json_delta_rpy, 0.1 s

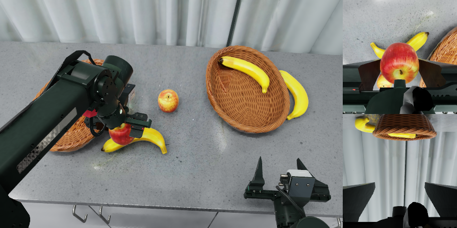R 245 -256 165, 100 -4 -5, 4 100 -2, 84. L 342 117 134, 15 -9 -98, 24 97 -6, 66. Camera 3 -11 737, 55 1 -84, 1 -100 0

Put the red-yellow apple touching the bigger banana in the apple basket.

{"left": {"position": {"x": 11.2, "y": 20.7, "z": 1.8}, "rotation": {"roll": 0.2, "pitch": 0.0, "yaw": 2.7}, "grip": 0.31}}
